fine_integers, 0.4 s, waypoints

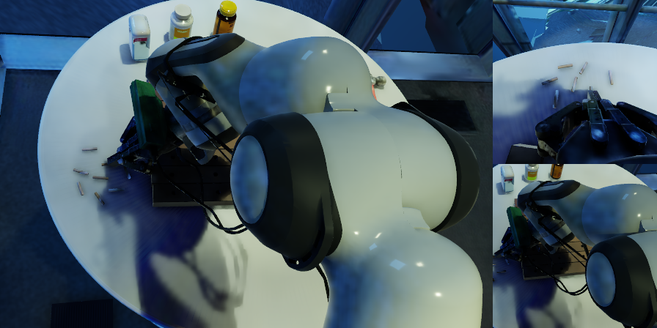R 568 253 15, -12 70 -70, 98 18 1, 4. Camera 105 192 850, 48 -22 -85, -6 -98 21
56766,25267,1467,-15727,-18899,-6600,408

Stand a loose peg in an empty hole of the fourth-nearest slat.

57313,24074,8789,-17153,-20693,-4733,45
